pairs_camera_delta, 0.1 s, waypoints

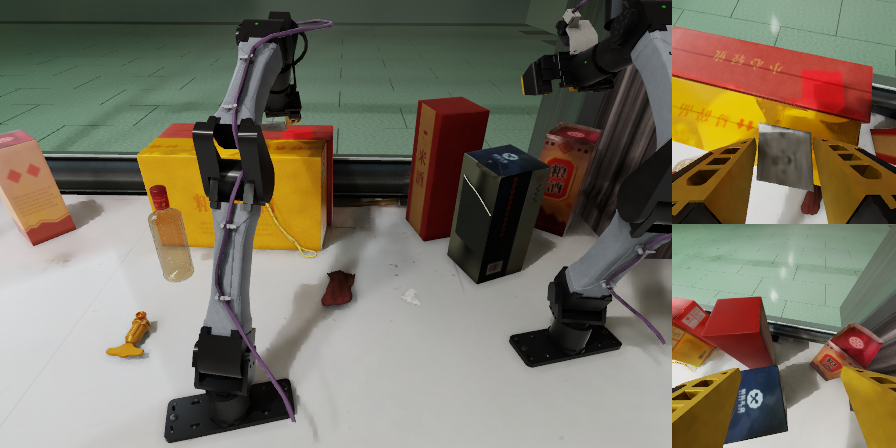R 422 -270 813, -18 3 98, 98 -11 18, 93. L -139 -228 912, -17 33 93, 97 -12 22, 54. Camera 619, 0 -84 -54

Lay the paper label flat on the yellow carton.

R: position x=+0 y=+0 z=+0 | L: position x=-5 y=+26 z=+34 rotation rx=-0.3 ry=+4.3 rz=+3.0 grip=-3
